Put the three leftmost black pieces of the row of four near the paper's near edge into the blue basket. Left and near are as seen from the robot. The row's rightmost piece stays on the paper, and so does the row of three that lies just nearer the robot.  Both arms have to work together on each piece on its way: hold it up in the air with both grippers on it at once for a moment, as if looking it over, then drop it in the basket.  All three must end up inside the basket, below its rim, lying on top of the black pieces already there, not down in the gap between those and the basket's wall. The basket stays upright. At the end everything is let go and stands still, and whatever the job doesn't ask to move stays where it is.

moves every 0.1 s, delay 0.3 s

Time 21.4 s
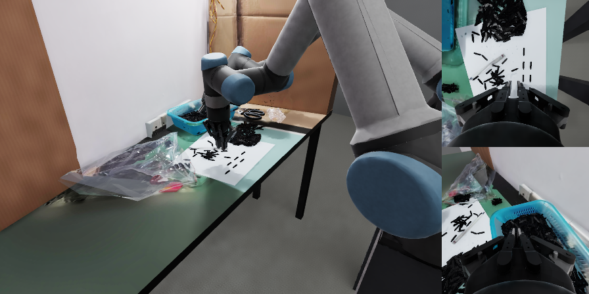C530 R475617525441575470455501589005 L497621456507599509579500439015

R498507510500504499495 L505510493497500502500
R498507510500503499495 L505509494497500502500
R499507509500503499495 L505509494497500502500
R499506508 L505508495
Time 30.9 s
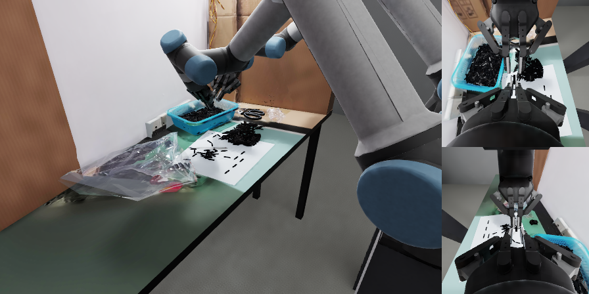C530 R491591497453564439421500561019 L487597491533584543579500439005

R498507498
R498506498
R498506498
R497506498
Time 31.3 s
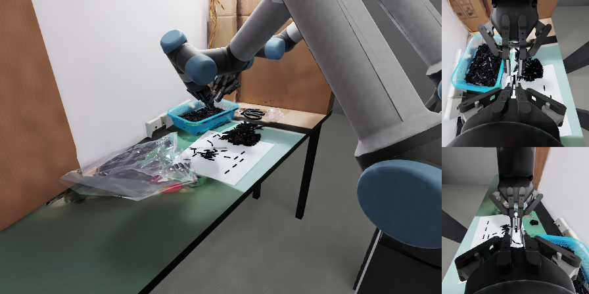C530 R490592496453564439421500561019 L487597491533584543579500439005

R498506498
R498506498
R498506498
R498506498
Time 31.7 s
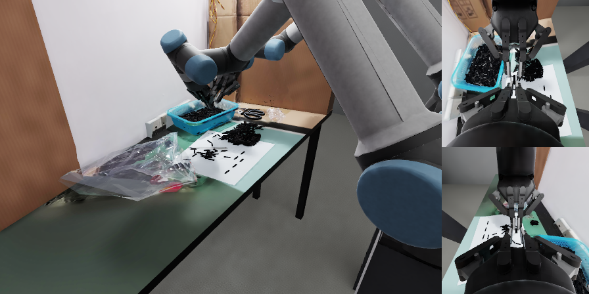C530 R490592495453564439421500561019 L487597491533584543579500439005

R498506499500500500481
R499505500500500500481
R499504501500500500481
R499504501
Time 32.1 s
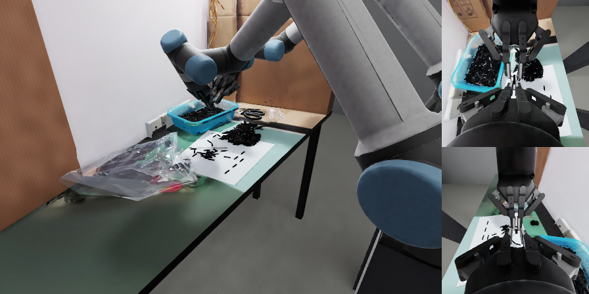C530 R490593495453564439421500561019 L487597491533584543579500439005

R499504501499500500488
R500504501499500499495
R500504501499500499495
R500504501500500499495
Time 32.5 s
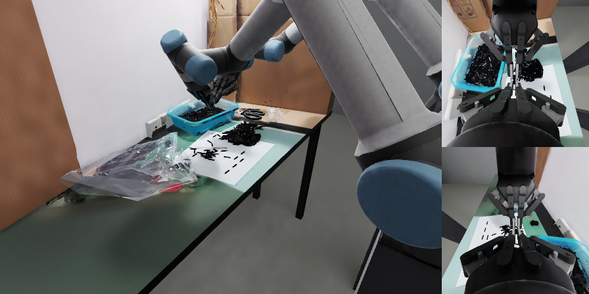C530 R489593495453564439421499561005 L487597491533584543579500439005

R501503501
R501503501
R501503501
R501503501
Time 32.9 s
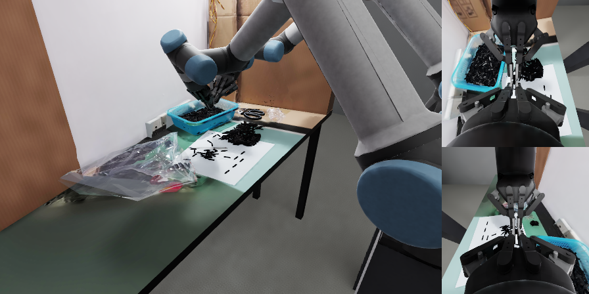C530 R489593495453564439421500561005 L486597491533584543579500439005

R501503501
R501503501
R501503501 L501500501500500499514
R501503501 L501499501500500499509
R501503501 L501500501500500499509
R501503501 L501500501500500499509
R503499504 L498495497
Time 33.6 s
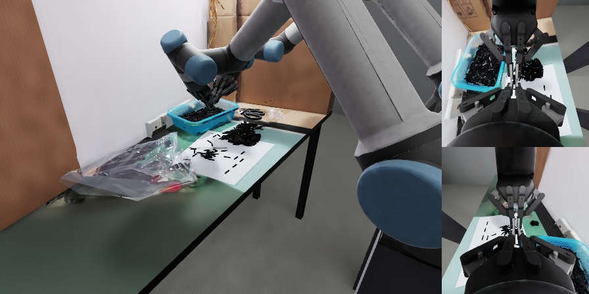C530 R489593494453564439421500561005 L486597491533584543579500439005

R506495508 L494491493
R504498512500502500495 L497495490499500501500
R501501516500504499495 L499499488497500503500
R497504518501505499495 L503506486496500504500
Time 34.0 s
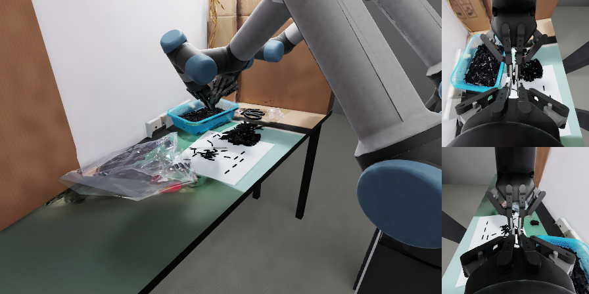C530 R489594495454564439421500561005 L487597491533584543579500439014

R495507519501506499495 L506511485495500504500
R493510520501507498495 L509514485494500505500
R492512520501507498495 L510515485494500505500
R492513521501508498495 L510515485494500505500
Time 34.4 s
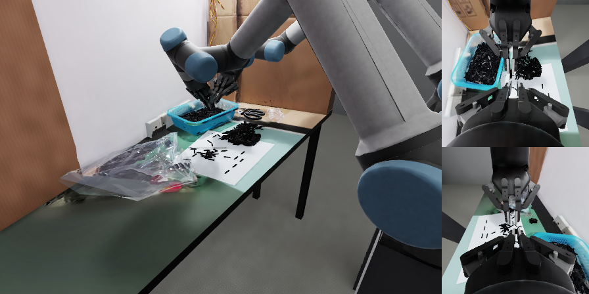C530 R490594498453565440422501563005 L487596488532585541579500439014

R492513521502508498495 L510515485494499505500
R493511518501506499495 L509512488495499504500
R493511518502506499495 L509513488495500504500
R493511518501506499495 L509513488495500504500
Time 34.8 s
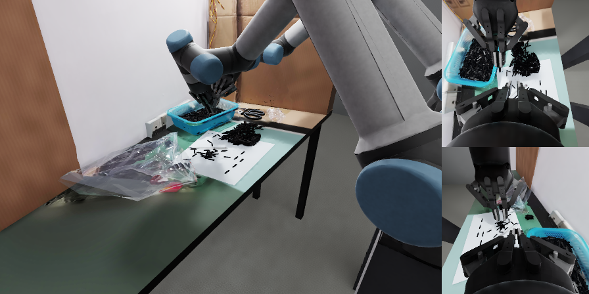C530 R488597502450566444426501567005 L489600485529588537579499439014

R492512519501507499495 L510514487495500505500
R492513520501507498495 L510515486494500505500
R492513521501508498495 L510515486494500505500
R491514521502508498495 L510515486494500505500
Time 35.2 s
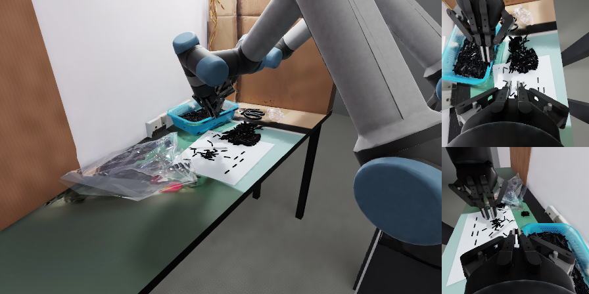C530 R486600506448568447429501571005 L491603482526591533579499439014

R491514521502508498495 L511515486494500505500
R491514521502508498495 L511515486494500505500
R493511518501506499495 L509512488495500504500
R493511518501506499495 L509513488495500504500
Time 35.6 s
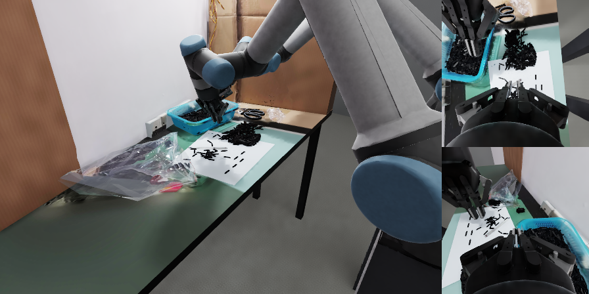C530 R485603511446569451434501575005 L494607479523593529579499439014

R493511518501506499495 L509513487495500505500
R493512519501507498495 L509514487495500505500
R492513520501507498495 L510514486494500505500
R492513521501508498495 L510515486494500505500
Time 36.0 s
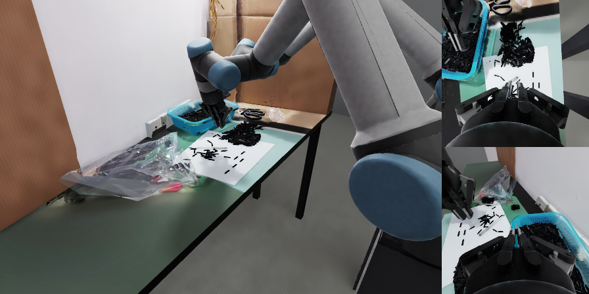C530 R483607515445570455438501578005 L496610476520595524579499439014

R492513521501508498495 L510515486494500505500
R492513521502508498495 L511515486494500505500
R492514521502508498495 L511515486494500505500
R493511518501506499495 L509512488495500504500
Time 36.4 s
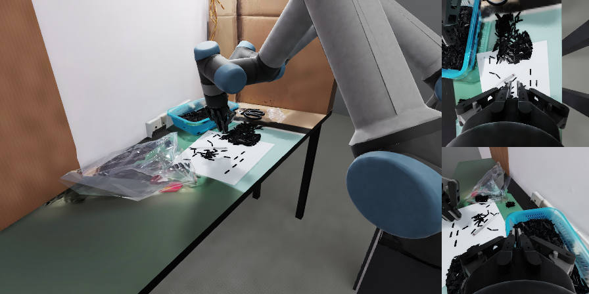C530 R481610519444572459442502582005 L499614473516597520580499439014

R493511518501506499495 L509512488495500504500
R493511518501506499495 L509512487495500505500
R492512519501507499495 L509513487495500505500
R492512519501507499495 L509514487495500505500
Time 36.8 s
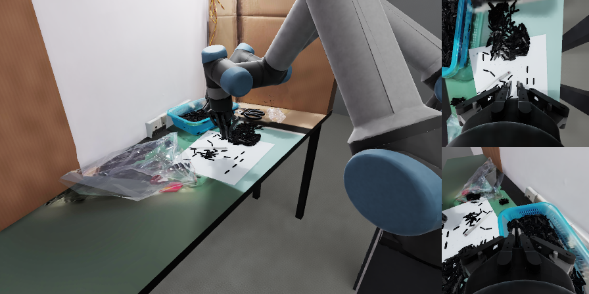C530 R479613524442573463448501585005 L501617470513598515580499439014

R492512519501507498495 L509513487495500505500
R493511518501506498495 L508513488495500504500
R494510517501506499495 L508512489495500504500
R495509515501505499495 L507511490496500503500
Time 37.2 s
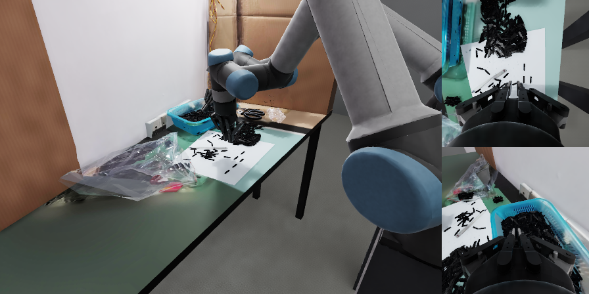C530 R478616528441574467452501588005 L504620467509599511580499439014

R495508514501505499495 L507510490496500503500
R495508512501504499495 L506510491496500503500
R496507511501504499495 L505510491497500503500
R496506511501504499495 L505509492497500503500
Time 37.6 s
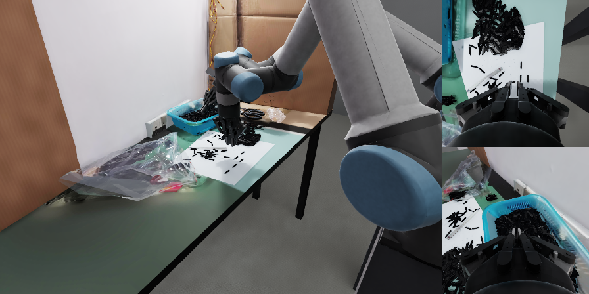C530 R476619531441575470456501590005 L506623464507600507580499440014

R497504509501503500495 L504508493497500502500
R497504508 L503508494498500502500
R497503507500502500495 L503507494
R498503507 L503507494498500501500
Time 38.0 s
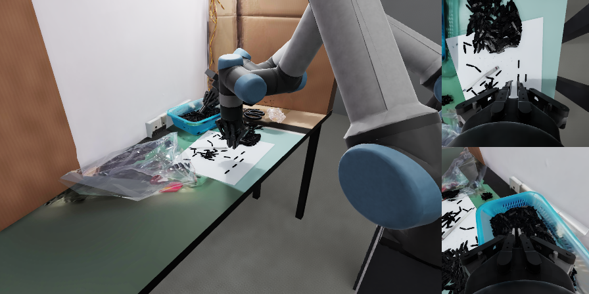C530 R475621534441576473459501591005 L507624463504600505580500440014

R498503507500502499495 L503507494
R498503507 L503507495498500501500
R498503506500502499495 L503507495
R498503506 L502506495498500502500
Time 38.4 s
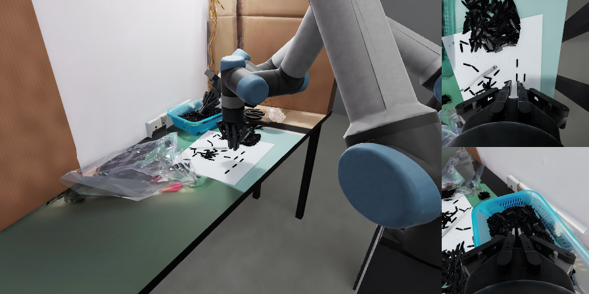C530 R474622535440576474460500592005 L508625462503600504580500440014

R499502505500502500495 L502506495
R499502505 L502506495
R499502505 L502506496498500501500
R499502505500502500495 L502506496
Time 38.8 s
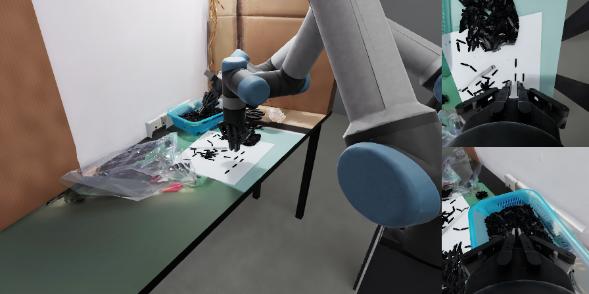C530 R474622536440576475462500592005 L508626461503600503580499440014

R499502505 L502505496
R498502505 L502505495498500501500
R498502505500502499495 L502505495
R498502505 L502506495
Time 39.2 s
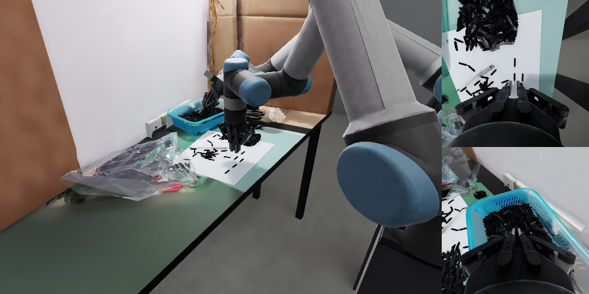C530 R474623537440576476463500593005 L509627460502600502580500440014

R499502505 L502506495498500501500
R499501504 L501505496
R499501503500501500514 L501504496
R500500502500501500514 L500504497
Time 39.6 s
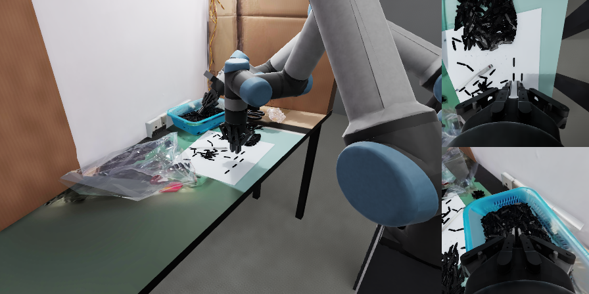C530 R473624538440577477464500593005 L509627460501600501580499440014

R500500501500501500514 L500504497
R500500501500501500514 L500503497
R500500501500500500510 L500502498
hold
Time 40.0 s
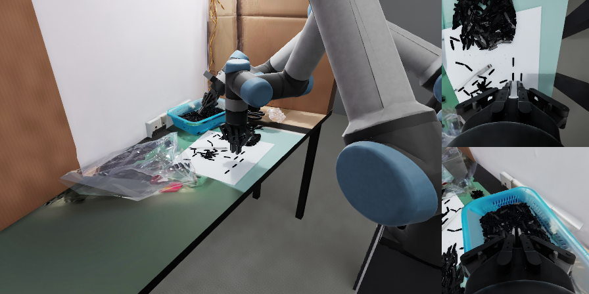C530 R473624539440577477464500593007 L510628459501600500580499440014

hold
hold
hold
L499506502
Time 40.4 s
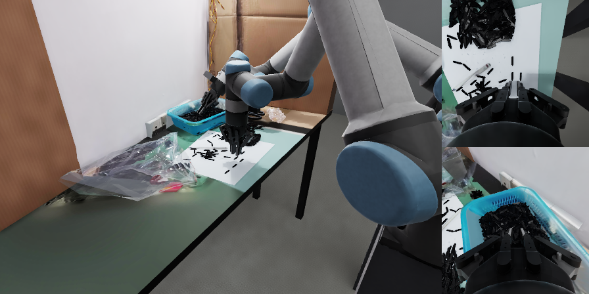C530 R473624539440577477465500594019 L510629459501600499580499440014

L497519504501502501500
L496525505
L496522505
L497515504
L498508503
L498504503
L499501503
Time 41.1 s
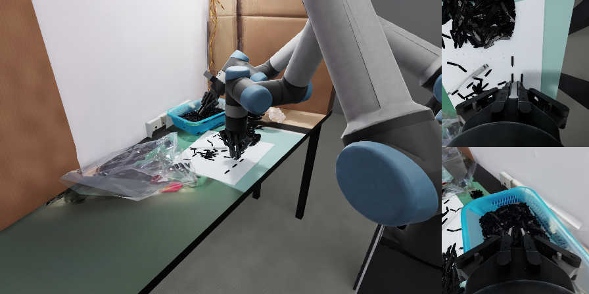C530 R473624539440577477465500594019 L509634459500600499579500439014

L499501502
hold
hold
hold
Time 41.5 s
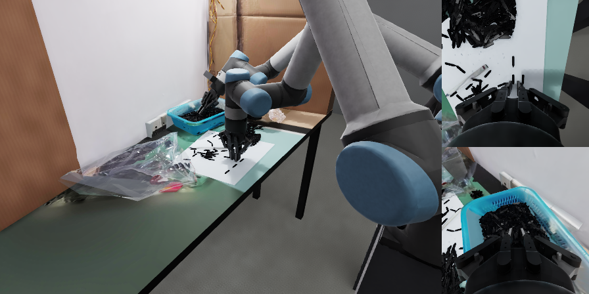C530 R473624539440577477465500594019 L509635459500600500579500438014

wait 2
L499500501500500500486
L500500501500500500486
L500500501500500500486
L500500501
L500498501500500499495
L501495499
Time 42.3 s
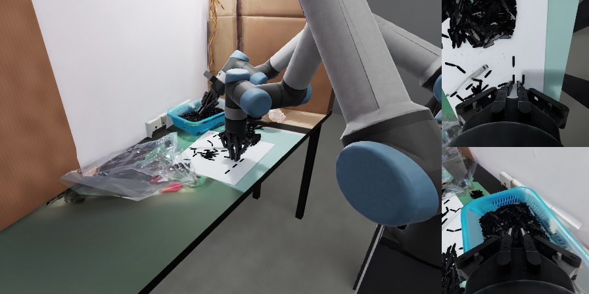C530 R473624539440577477465500594019 L509635460500600500579500438009

L501495499
L500496500
L500496500
L499497500
